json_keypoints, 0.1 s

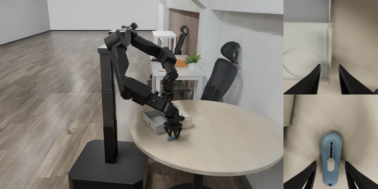R 517 -419 16, 9 6 -99, 77 -64 3, 51. L 466 -84 106, 0 0 -100, -46 89 -1, 34. Base. Camera 491 -1816 799, -12 93 -34, 99 12 0
{"right": {"points": [506.8, -426.3, 135.2, 490.1, -396.6, 14.8, 544.5, -442.1, 17.0]}, "left": {"points": [465.3, -83.1, 225.7, 453.3, -59.7, 105.6, 478.4, -107.5, 105.9]}, "base": [0.0, 0.0, 0.000]}

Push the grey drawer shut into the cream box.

{"right": {"points": [506.7, -426.7, 135.1, 487.4, -394.6, 14.6, 547.1, -444.4, 16.9]}, "left": {"points": [462.6, -83.7, 214.1, 450.0, -60.1, 94.0, 475.1, -108.4, 94.2]}, "base": [-0.2, 0.0, 0.000]}
